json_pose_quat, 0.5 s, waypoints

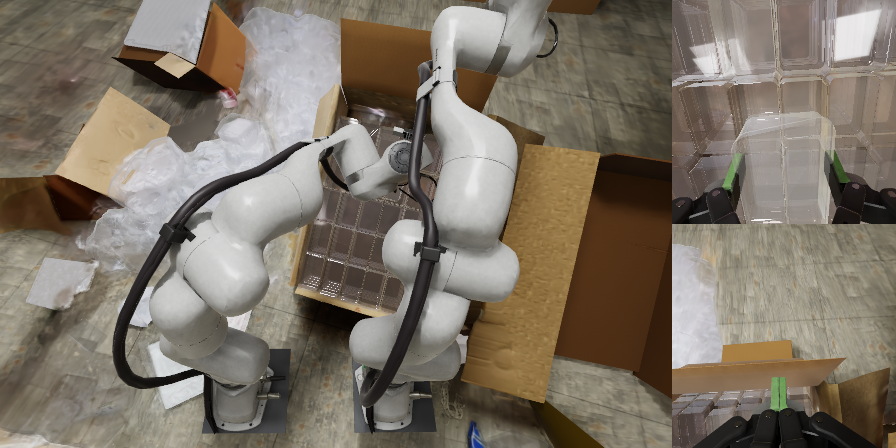R 655 -420 919, 73 -19 -66, -27 -96 -2, 0. L 510 -238 554, 56 -12 -82, -27 -96 -5, 73. Camera -196 -41 1380, 54 -2 -84, 0 -100 2
{"right": {"position": [0.655, -0.420, 0.919], "rotation": [0.047, 0.901, -0.130, 0.410], "gripper": 0.000}, "left": {"position": [0.510, -0.238, 0.554], "rotation": [0.018, 0.944, -0.137, 0.298], "gripper": 0.073}}

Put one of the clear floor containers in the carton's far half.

{"right": {"position": [0.654, -0.420, 0.919]}, "left": {"position": [0.547, -0.290, 0.498], "rotation": [0.032, 0.944, -0.135, 0.298], "gripper": 0.045}}
